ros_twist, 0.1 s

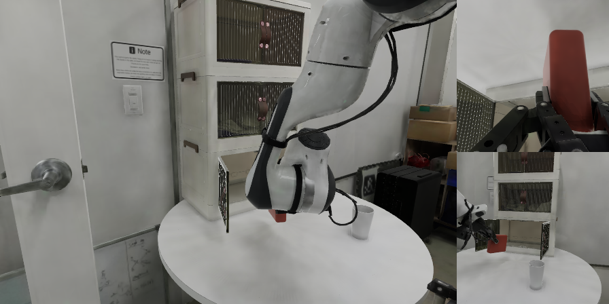R 615 -59 145, 61 -35 -71, 48 88 -2, 36. Camera 46 500 486, 82 -53 -23, -54 -84 0

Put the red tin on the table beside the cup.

twist: {linear: {x: -0.134, y: -0.016, z: -0.034}, angular: {x: -0.07, y: -0.06, z: -0.49}}
gripper: {position: 0.000}
